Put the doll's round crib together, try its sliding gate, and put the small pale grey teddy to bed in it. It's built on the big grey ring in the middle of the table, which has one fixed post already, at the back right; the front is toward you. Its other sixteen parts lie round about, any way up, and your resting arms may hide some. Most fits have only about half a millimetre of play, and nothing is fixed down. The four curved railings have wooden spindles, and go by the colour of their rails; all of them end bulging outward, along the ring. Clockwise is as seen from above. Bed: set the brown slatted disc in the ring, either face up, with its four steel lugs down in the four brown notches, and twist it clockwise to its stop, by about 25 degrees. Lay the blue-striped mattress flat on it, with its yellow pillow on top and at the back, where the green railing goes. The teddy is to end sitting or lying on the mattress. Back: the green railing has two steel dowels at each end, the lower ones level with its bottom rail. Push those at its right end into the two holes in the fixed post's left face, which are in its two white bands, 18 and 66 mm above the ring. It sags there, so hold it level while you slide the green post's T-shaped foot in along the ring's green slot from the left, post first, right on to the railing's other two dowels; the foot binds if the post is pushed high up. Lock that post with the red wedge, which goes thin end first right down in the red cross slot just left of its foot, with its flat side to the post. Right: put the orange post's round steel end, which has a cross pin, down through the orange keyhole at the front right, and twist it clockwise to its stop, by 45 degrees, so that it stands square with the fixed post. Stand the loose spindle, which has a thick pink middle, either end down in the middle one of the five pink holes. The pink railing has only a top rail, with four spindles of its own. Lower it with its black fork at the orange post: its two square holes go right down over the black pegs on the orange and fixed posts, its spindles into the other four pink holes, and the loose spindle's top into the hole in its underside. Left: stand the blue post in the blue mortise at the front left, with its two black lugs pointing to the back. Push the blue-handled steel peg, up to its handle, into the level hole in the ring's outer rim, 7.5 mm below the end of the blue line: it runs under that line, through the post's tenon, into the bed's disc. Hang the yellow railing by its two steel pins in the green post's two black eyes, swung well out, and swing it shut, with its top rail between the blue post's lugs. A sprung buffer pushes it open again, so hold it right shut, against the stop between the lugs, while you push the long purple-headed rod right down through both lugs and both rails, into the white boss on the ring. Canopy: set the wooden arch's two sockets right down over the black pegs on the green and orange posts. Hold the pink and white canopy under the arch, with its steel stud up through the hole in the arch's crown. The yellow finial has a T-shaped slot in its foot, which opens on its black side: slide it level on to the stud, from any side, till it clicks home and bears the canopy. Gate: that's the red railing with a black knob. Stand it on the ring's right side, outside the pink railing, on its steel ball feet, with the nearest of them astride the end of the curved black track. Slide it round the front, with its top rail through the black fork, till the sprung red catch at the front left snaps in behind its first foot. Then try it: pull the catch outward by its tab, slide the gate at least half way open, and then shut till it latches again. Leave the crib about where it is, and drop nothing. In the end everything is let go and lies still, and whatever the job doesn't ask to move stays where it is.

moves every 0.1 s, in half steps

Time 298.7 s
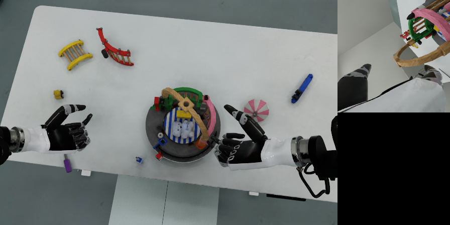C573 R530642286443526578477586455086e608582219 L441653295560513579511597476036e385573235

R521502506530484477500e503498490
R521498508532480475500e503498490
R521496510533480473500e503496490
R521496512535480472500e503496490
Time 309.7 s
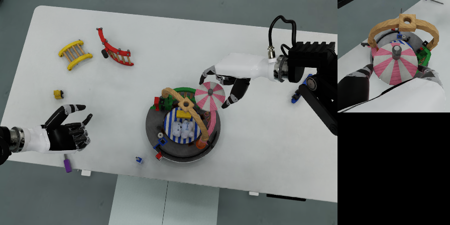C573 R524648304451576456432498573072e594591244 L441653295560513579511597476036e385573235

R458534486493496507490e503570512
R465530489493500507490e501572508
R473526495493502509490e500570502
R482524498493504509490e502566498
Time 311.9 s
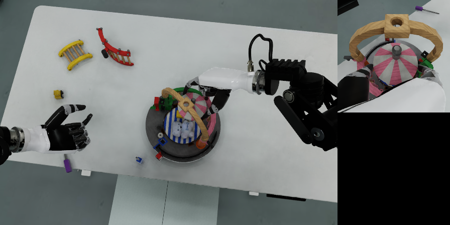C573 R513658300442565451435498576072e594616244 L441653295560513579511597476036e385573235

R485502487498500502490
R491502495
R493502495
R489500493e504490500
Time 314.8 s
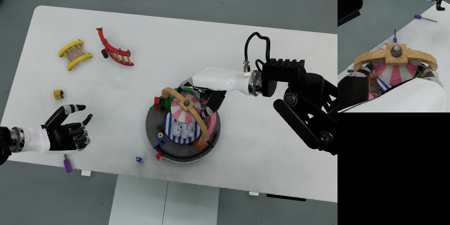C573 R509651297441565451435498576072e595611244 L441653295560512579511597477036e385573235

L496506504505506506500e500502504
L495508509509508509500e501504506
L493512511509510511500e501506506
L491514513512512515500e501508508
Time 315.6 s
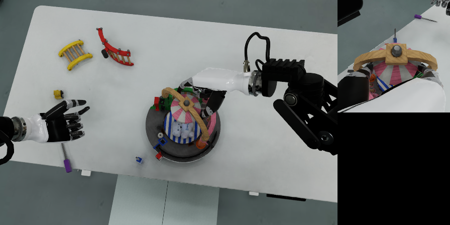C573 R509651297442565451435498576072e595611244 L439656301573511568488599497036e386577238

L486520523522520522500e501516514
L486522525522522524500e499518514
L487520527524524524500e499522514
L485524530524524524500e499524514
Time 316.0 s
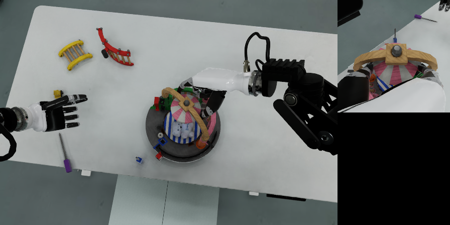C573 R509651297442565451435498576072e595611244 L438659307582512556473594520037e386580241

L485522530524524524500e499524514
L485524530526524524500e499526514
L487522531528524523500e499528512
L485522532527524526500e497530510
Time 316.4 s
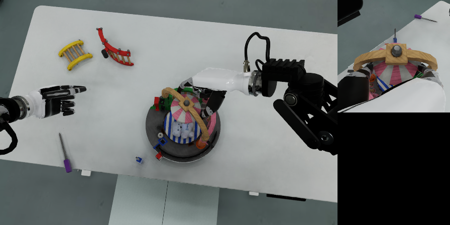C573 R509651297442565451435498576072e595611244 L436661313588515545464583543037e386585243

L485522530527524526500e497532508
L483524528526522524500e497532506
L482526524526522524500e497534506
L480524524527522526500e496536504
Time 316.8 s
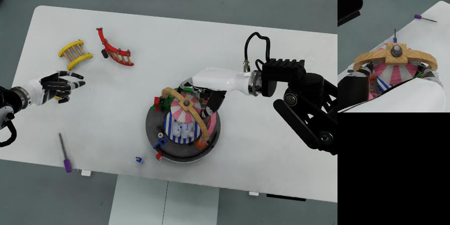C573 R509651297442565451435498576072e595611244 L433664320592524531460561569037e385592244

L478526520524522524500e496536502
L476528518522522524500e496538500
L473530515522520524500e496538498
L471534511520518524500e495538494
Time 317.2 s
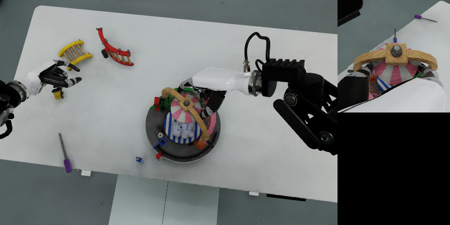C573 R509651297442565451435498576072e595611244 L429667325591536522464538585037e384598244

L467536507518516524500e495536492
L462538504516516525500e495536490
L460540500514514525500e495534488
L457542496512512525500e495532488
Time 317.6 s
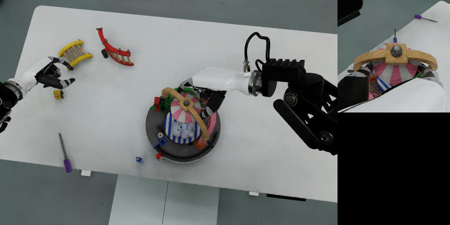C573 R509651297442565451435498576072e595611244 L422672327585549517470519593037e383605242

L457542492510512523500e495532486
L455540490508512523500e495530486
L452544487506510523500e494528484
L454540486504508522500e494526484
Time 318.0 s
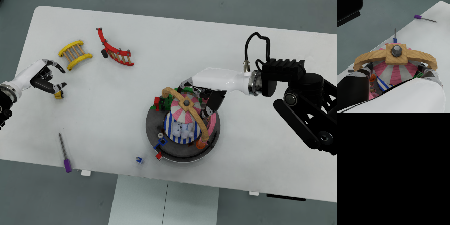C573 R509651297442565451435498576072e595611244 L413679326577562515476507597037e382610240

L454540482502508520500e496524484
L456540480502508518500e496522484
L458538480500506516500e497520486
L462534480500504516500e497518486
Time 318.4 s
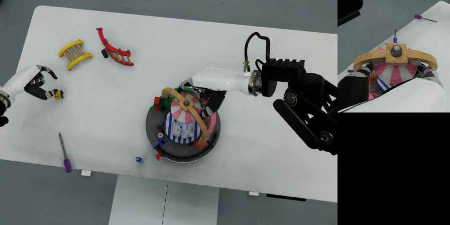C573 R509651297442565451435498576072e595611244 L405685324569572512481501598037e381614237

L464530481499504514500e497514488
L470526483499504510500e497512490
L477520488499502508500e499510492
L483516490499500506500e499508494
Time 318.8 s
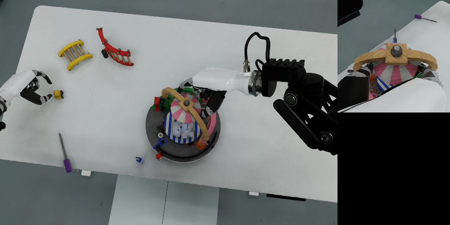C573 R509651297442565451435498576072e595611244 L399688321563576511483500599037e381616235

L489512491e500504496
L495506494e500502498
hold
hold
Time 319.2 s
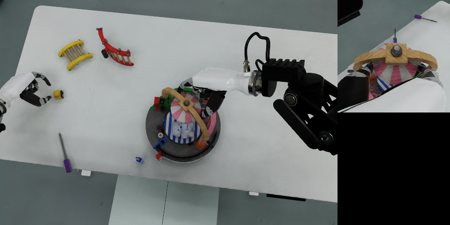C573 R509651297442565451435498576072e595611244 L398689321563577511483500599037e380617235

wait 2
L502506500500502500492
L506508501500502500492
L508510501
L508510503
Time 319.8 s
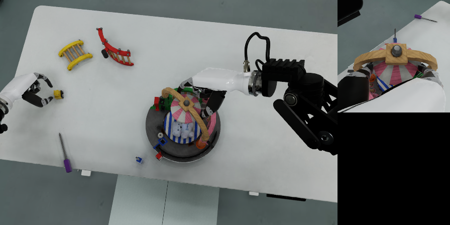C573 R509651297442565451435498576072e595611244 L399691321563577510484500599033e381618235

L506508503
L506506503
L506506503
L504504502
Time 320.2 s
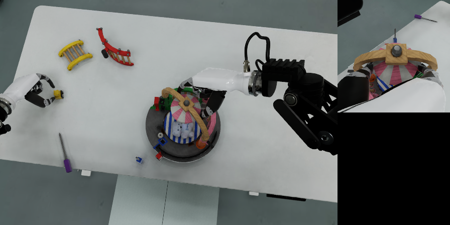C573 R509651297442565451435498576072e595611244 L400692321563577510484500599033e382619236

L506504501
L506506501
L508508501
L508508503
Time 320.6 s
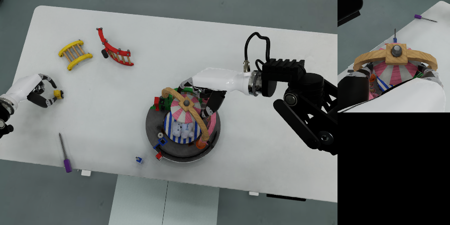C573 R509651297442565451435498576072e595611244 L401693321563577510484500599033e382620236

L506508503
L504504502
L504502502
L504504502
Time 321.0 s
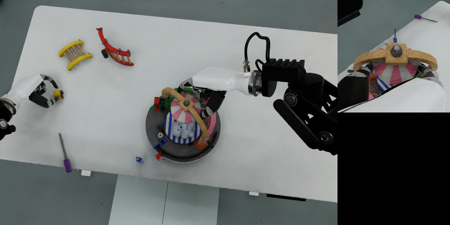C573 R509651297442565451435498576072e595611244 L402694321563577510483500599033e382621236

L504504502500500500470
L502502502500500500470
L500500502500498500489
L500500502500498500489
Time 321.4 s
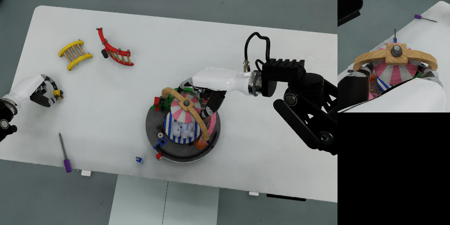C573 R509651297442565451435498576072e595611244 L402695321563577511483500599014e383621236

L502500500500500500489
hold
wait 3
L500472498
L502444496
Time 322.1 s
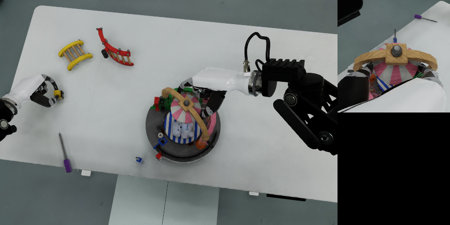C573 R509651297442565451435498576072e595611244 L403692321563577510483501599014e381618235

L499412490
L500398482
L500392476
L499392474
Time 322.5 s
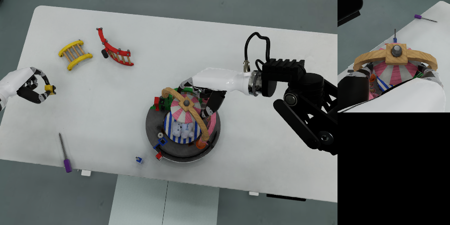C573 R509651297442565451435498576072e595611244 L405673317564576510483501599014e376605229

L500392476
L500390476
L500390476
L502390476
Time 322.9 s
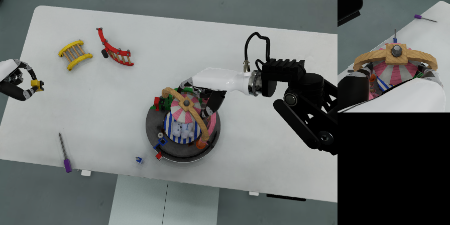C573 R509651297442565451435498576072e595611244 L407652311564576510483501599014e375592222

L497432488
L494474499
L496498500
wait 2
L504498502e500500500
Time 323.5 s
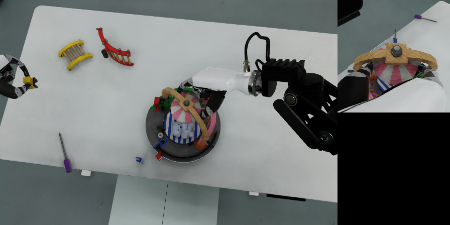C573 R509651297442565451435498576072e595611244 L407646310563577511483500599014e375588220

L517498504502502496490e501504506
L541496508503504488490e499512512
L564492514504506483490e500518520
L584492516502508480490e503522530
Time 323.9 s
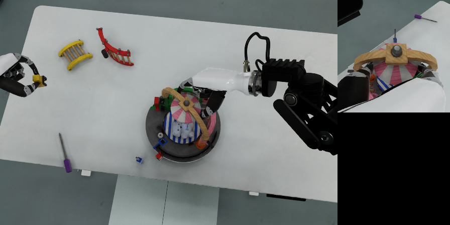C573 R509651297442565451435498576072e595611244 L414646312569572510485501599014e375590222

L604484520504510476490e506522538
L625472520505514473490e510522545
L640466514505516473490e515520553
L652462509503520474490e522514560
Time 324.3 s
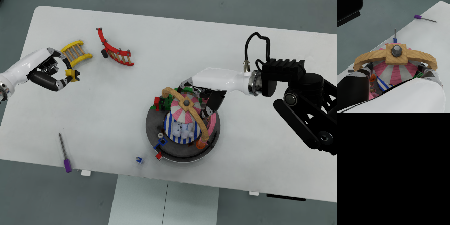C573 R509651297442565451435498576072e595611244 L433644314579560506491502600014e377594230

L661456500502522476490e531506567
L666448490502524480490e537496571
L667448478502526484490e545486570
L659452466501526488490e553474569
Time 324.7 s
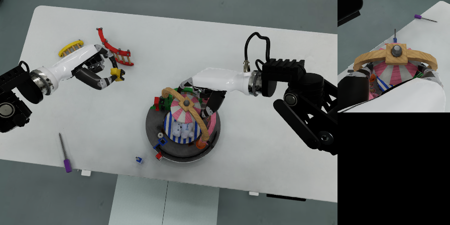C573 R509651297442565451435498576072e595611244 L466638312587548491507505600014e385592244

L651456457501526494490e561462564
L638460450502526502490e566450558
L621468446505524508490e571440547
L601474446505520512490e574434535
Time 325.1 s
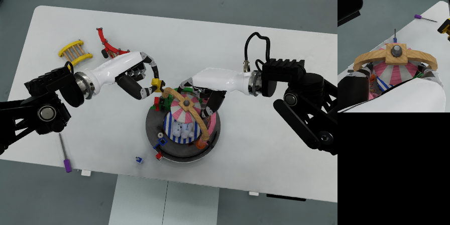C573 R509651297442565451435498576072e595611244 L489634303584550478521507598014e397583254

L581480450508516517490e575430523
L562486458510512521490e574428513
L547492465512508521490e572428501
L530494475512506521490e567432491
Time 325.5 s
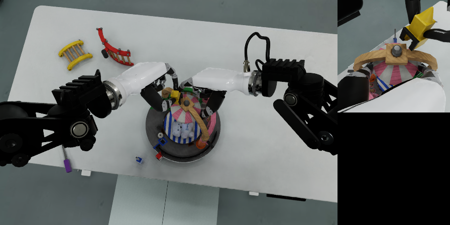C573 R509651297442565451435498576072e595611244 L498634296575563477524506597014e411570256

L517492484514504521490e561436484
L507490493514500521490e554444479
L502490496514498519490e546454477
L498490500512498515490e538464478
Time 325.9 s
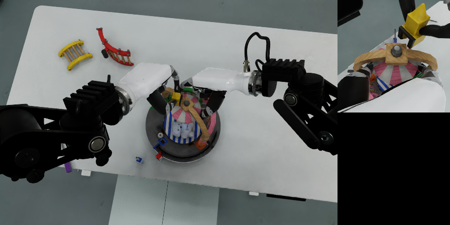C573 R509651297442565451435498576072e595611244 L499633295566574484522502598014e420560253

L498492500509498509490e528474483
L500494500507500505490e517484488
Le508494495
hold
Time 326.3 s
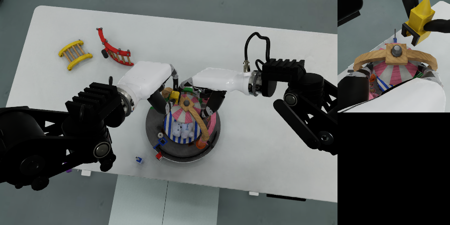C573 R509651297442565451435498576072e595611244 L498632295563577487521499598014e424556251

hold
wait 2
R500498500 L506502497
L508504497498498500490
L506504499
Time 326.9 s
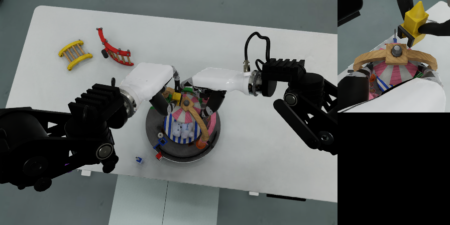C573 R509651297441565451435498576072e595611244 L499633294563577487521500598014e424556251

R500498500 L506504501498498502490
L506506499496498502490e520492496
L506504499e520492494
L506498499
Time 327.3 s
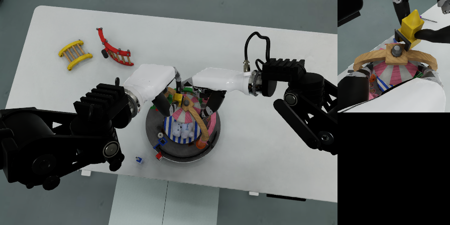C573 R509651297442565451435498576072e595611244 L500634294562577486520502598014e427555251

hold
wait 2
L500502502
L500504502
L500506500
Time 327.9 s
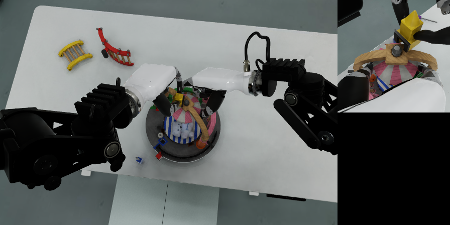C573 R509651297442565451435498576072e595611244 L501634294562577486520501598014e428555251

L500508500
L500508500
L498510500
L498508500
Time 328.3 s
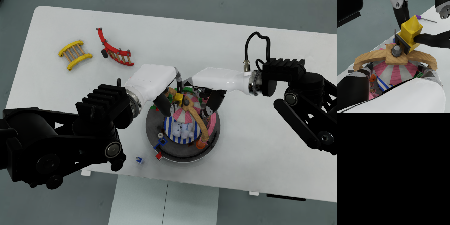C573 R509651297442565451435498576072e595611244 L501635295562577486520501598014e428556251

L500508498e510498499
L500510498e510498499
L500500500
L500500500
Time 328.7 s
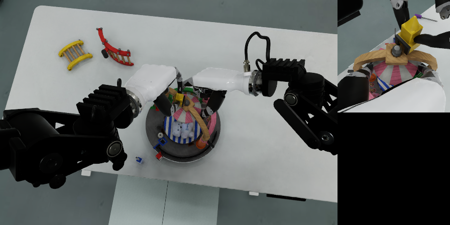C573 R510651297442565451435499576072e595610244 L501635295562577486520501598014e429555251

hold
hold
hold
L502502498
L504502496
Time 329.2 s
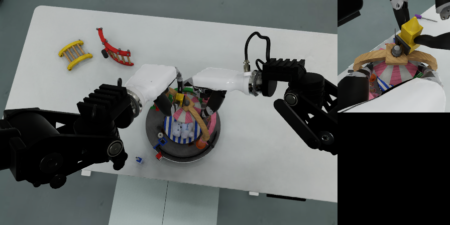C573 R510651297442565451435499576072e595610244 L501635295562577486520501598014e430555251

L508502495
L510502495
L506502495
L506502495
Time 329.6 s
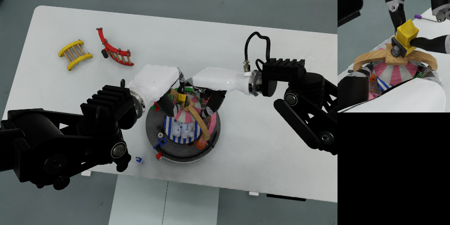C573 R509651297442565451435499576072e595610244 L502635294562577486520501598014e431555251

L508502495
L510502495
L510502495
L506502497
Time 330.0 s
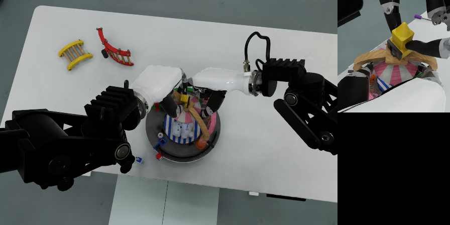C573 R509651297442565451435499576072e595610244 L504635294562577486520501598014e432555251

L506502497
L508502495
L508504495
L506504497e516496494
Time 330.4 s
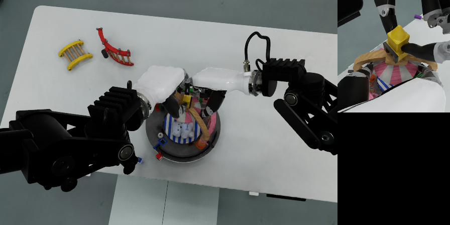C573 R509651297442565451435498576072e595610244 L505635294562577486520501598014e433555251

L508504497e516494494
L506502495
L500500500
hold
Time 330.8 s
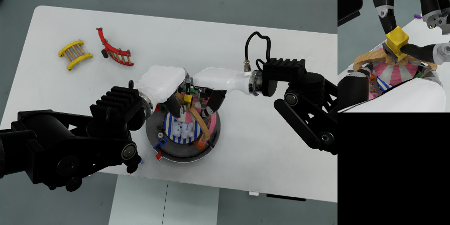C573 R510651297442565451435499576072e595610244 L506635294562577486520501598014e435555251

hold
hold
hold
R500500498500500500517
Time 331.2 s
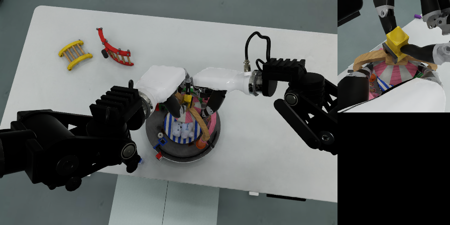C573 R510651297442565451435499576072e595610244 L505635294562577486520502598014e434555251

R500500498500500500517
R498500498500500500514
R504504502
R504504502
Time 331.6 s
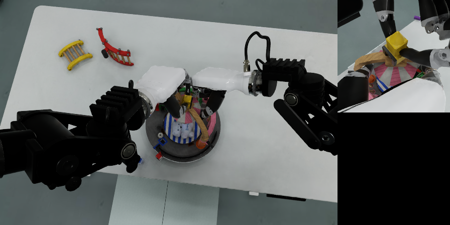C573 R509650297441564451435498576080e595610244 L505635294562577486520502598014e434555251

R502504502
R502504500
R511494507
R519484514
R524476522
R524476522
